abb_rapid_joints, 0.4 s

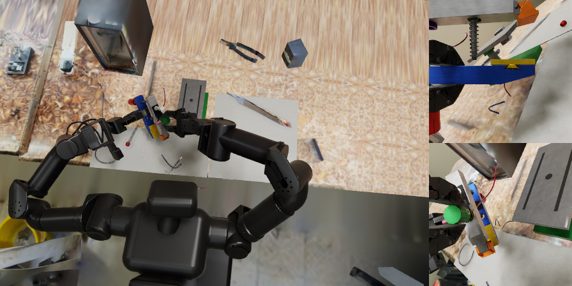R joints 30 -149 -55 -123 87 -17 -12, 396 93 225, 25 69 -68, -91 -8 -41, 29. L joints 20 72 26 -126 -50 -33 -16, 455 210 132, 67 -63 -39, 21 67 -71, 26. Camera -20 -146 1445, 28 3 -96, 13 -99 0
T_ROB_R: MoveAbsJ [29.5,-149.1,-55.2,-123.3,87.4,-17.4,-11.9], vmax, fine, tool0;
T_ROB_R: g_MoveTo 29.3;
T_ROB_L: MoveAbsJ [20.2,71.8,26.1,-125.8,-50.3,-33.5,-15.6], vmax, fine, tool0;
T_ROB_L: g_MoveTo 26.0;

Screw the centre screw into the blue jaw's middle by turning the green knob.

T_ROB_R: MoveAbsJ [29.0,-149.5,-56.0,-124.0,86.2,-17.9,-10.7], vmax, fine, tool0;
T_ROB_R: g_MoveTo 0.0;
T_ROB_L: MoveAbsJ [21.3,70.4,28.3,-125.9,-49.9,-35.5,-16.2], vmax, fine, tool0;
T_ROB_L: g_MoveTo 0.0;
